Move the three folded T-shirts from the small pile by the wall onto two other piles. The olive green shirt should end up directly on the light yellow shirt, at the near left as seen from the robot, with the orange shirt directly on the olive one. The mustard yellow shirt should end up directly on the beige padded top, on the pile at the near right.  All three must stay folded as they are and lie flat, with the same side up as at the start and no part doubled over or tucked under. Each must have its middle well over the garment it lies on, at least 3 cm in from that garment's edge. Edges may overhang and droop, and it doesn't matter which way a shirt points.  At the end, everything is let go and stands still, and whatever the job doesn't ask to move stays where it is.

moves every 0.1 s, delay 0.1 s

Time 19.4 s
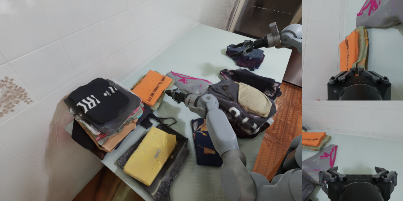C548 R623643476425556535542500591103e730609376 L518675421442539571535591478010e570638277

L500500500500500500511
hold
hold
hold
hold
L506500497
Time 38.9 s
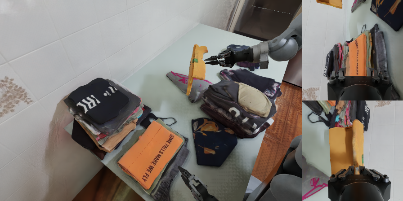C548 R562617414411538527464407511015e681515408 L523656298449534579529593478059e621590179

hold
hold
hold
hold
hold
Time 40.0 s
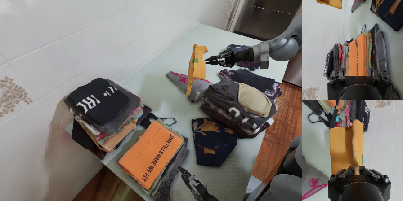C548 R563617413411538526464407510015e683514408 L523656298449534579529593478059e621590179

R523502488499496500490
R534503484499496499490
R541503480499495499490
R548504477499494500490e547499488
R551504476499493500490e550500485
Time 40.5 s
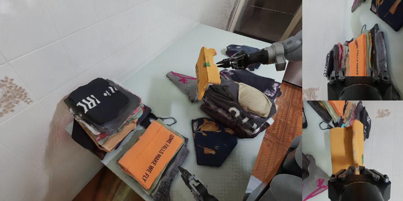C548 R580617404409537516463407505015e693512404 L523656298449534579529593478059e621590179

R553504476498494500490
R536509476501499499490
R516509486
R504505490e484496504
R501502498e484493502
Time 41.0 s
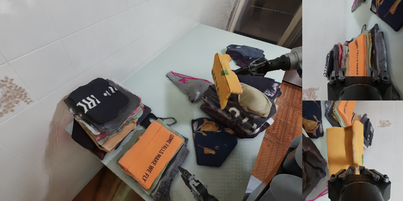C548 R593619396408537513463407503015e705512401 L523656298449534579529593478059e621590179

R502504498
R501502499
R501502500
hold
hold
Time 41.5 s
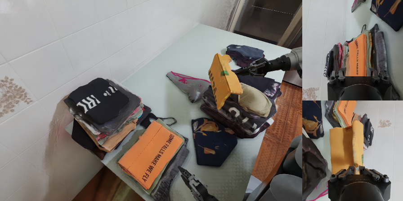C548 R594620396408538513462408503015e703511401 L523656298449534579529593478059e621590179

hold
hold
hold
hold
hold
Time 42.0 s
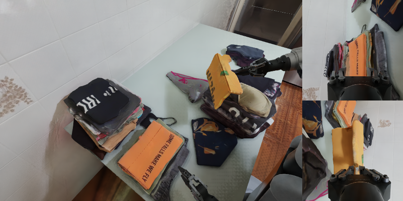C548 R594620396408538513462408504015e702511401 L523656298449534579529593478059e621590179

hold
hold
hold
hold
hold
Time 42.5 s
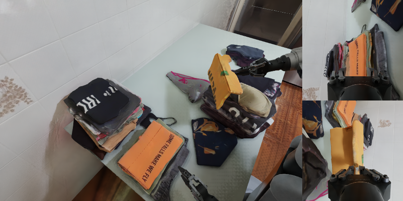C548 R594620396408538513462408504015e702511401 L523656298449534579529593478059e621590179

hold
hold
hold
hold
hold
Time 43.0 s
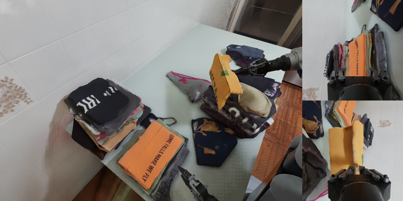C548 R594620396408538513462408504015e702511401 L523656298449534579529593478059e621590179

hold
hold
hold
hold
hold
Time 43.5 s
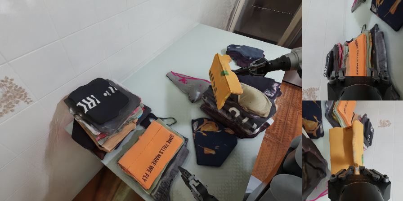C548 R594620396408538513462408504015e702511401 L523656298449534579529593478059e621590179

hold
hold
hold
hold
hold
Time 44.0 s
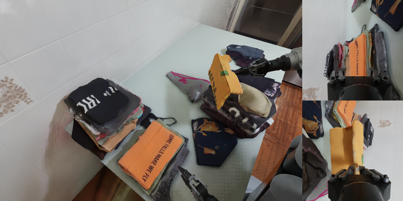C548 R594620396408538513462408504015e702511401 L523656298449534579529593478059e621590179

R496500500
R493499500
R484497500
R477497502
R475496501
R477496501e500513507
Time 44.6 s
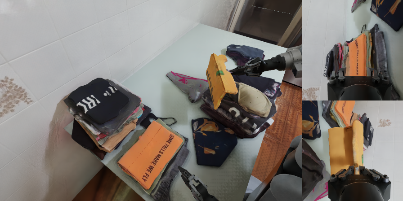C548 R586619396409538513462408504015e701513403 L523656298449534579529593478059e621590179

R484497500e505512505
R489496501
R495498501
R498499501
hold
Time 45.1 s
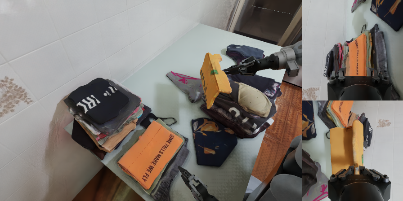C548 R581618396408538512462408504015e701516405 L523656298449534579529593478059e621590179

hold
hold
Re512509500
Re524518500
R499498501e529524500
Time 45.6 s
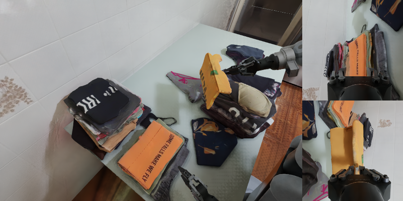C548 R582619396409539512462408504015e704519405 L523656298449534579529593478059e621590179

Re530526499
Re532529498
Re533532496
R500500502e534534495
R501500502e534537493
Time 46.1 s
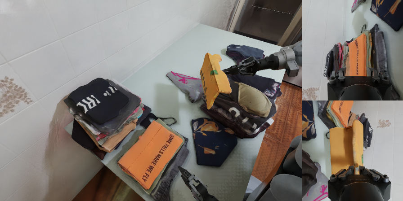C548 R581619395408538512462408504015e716530404 L523656298449534579529593478059e621590179

R501500503e533538491
R501499502e532539490
R501500503e530540488
R502500503e529541487
R503500504e527541485
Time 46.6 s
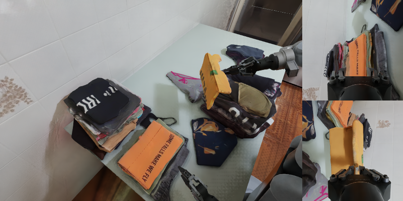C548 R581618395408538511462407504014e726544402 L523656298449534579529593478059e621590179

R503500505e526542483
R504501506e522538484
R505502507e520532484
R506502508
R507503509502502498490e516521486
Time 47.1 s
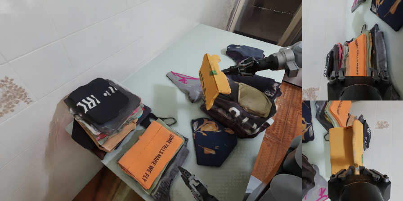C548 R580618394408537511463407505014e731554399 L523656298449534579529593478059e621590179

R507502509502502498490e515519487
R507502509502501498490
R508503511503502498490
R508503512503502498490e512510490
R508503511503502497490e512510490
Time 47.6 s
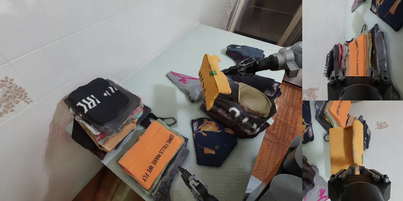C548 R580619394408537511463407505014e732557398 L523656298449534579529593478059e621590179

R505500508
R503499506
R502499503
R501500502
hold
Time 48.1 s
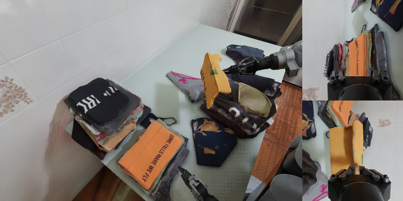C548 R581618396409538513462408503014e734558396 L523656298449534579529593478059e621590179

hold
hold
hold
hold
hold
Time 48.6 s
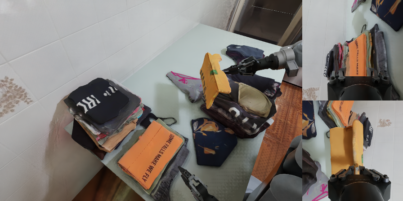C548 R581619396409538513462408503014e735559396 L523656298449534579529593478059e621590179

R504500499
R508499499499499501490
R517500497
R525501497499498500490
R536501494499497500490
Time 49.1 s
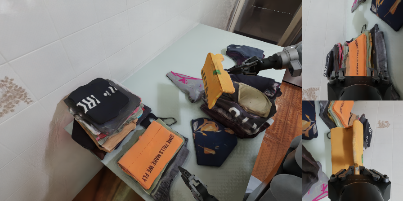C548 R587618395408538510462407503014e741557388 L523656298449534579529593478059e621590179

R543500494499497500490
R548506495498498500490
R548509496
R547516499
R545520500
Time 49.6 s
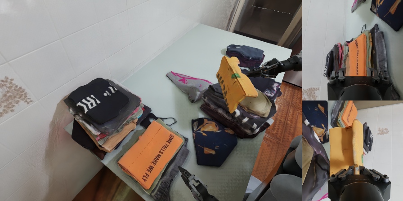C548 R609621391407537505463407502014e756553364 L523656298449534579529593478059e621590179

R544521500
R544519500
R543514500
R543511500
R541513501
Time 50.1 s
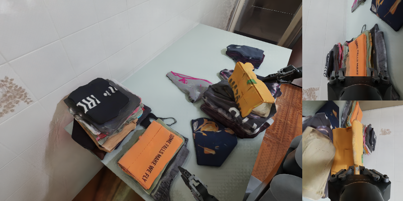C548 R630628390407537505463407502014e760546347 L523656298449534579529593479059e621590179

R539517501
R536522500
R533526500
R529528500e498498511
R526529500e498500516
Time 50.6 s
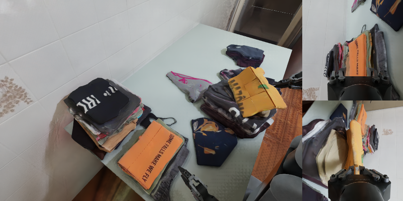C548 R647637389407537506463407502014e761544342 L523656298449534579529593479059e621590179

R521529499
R519528499
R515523500
R512520501
R508513501
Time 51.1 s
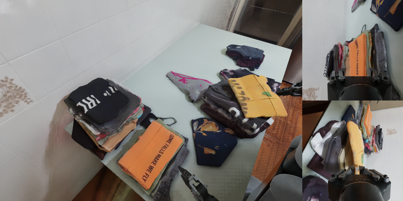C548 R655649389408538506463407503014e760545347 L523656298449534579529593479059e621590179

R505509501
R502504501
hold
hold
hold
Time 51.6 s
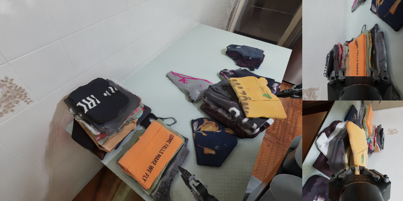C548 R656651389408538506462407503014e760546349 L523656298449534579529593479059e621590179

R500500501500499501521
R500500501500499501521
R501501500500500500518
R500501499500500500506
hold
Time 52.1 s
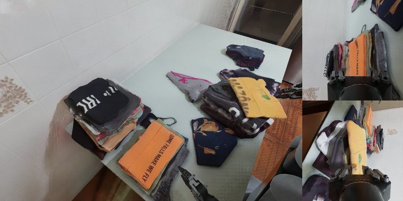C548 R657651389407537505463407503033e760547350 L523656298449534579529593479059e621590179

hold
hold
hold
R503499500
R507498500
R517498499
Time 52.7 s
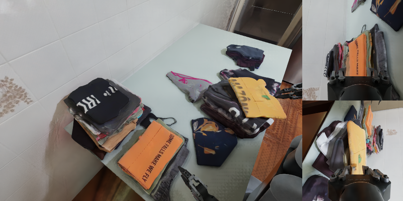C548 R657651389407536505464407502034e760546349 L523656298449534579529593479059e621590179

R525499499
R528493500
R527485500
R524474500
R521468500
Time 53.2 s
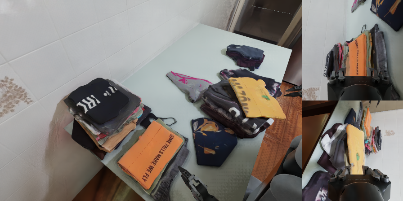C548 R669644388407537505464407503034e760541343 L523656298449534579529593479059e621590179

R511479500e495477491
R504493499e497488502
R500500498
hold
hold
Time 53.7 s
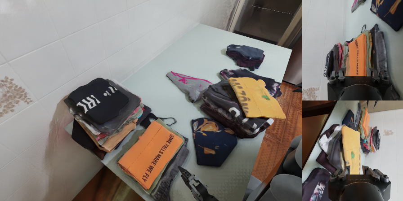C548 R671639388407537505463407502034e759534339 L523656298449534579529593479059e621590179

hold
hold
hold
hold
hold
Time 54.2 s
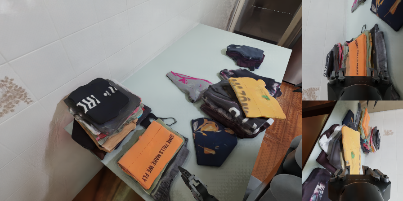C548 R672639388407537505463407502034e759534339 L523656298449534579529593479059e621590179

hold
hold
hold
hold
hold
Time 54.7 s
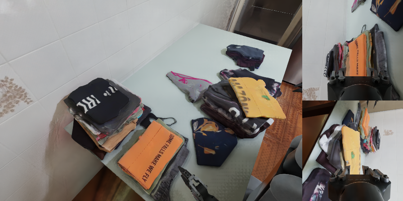C548 R672639388407537505463407502034e759534339 L523656298449534579529593479059e621590179

done
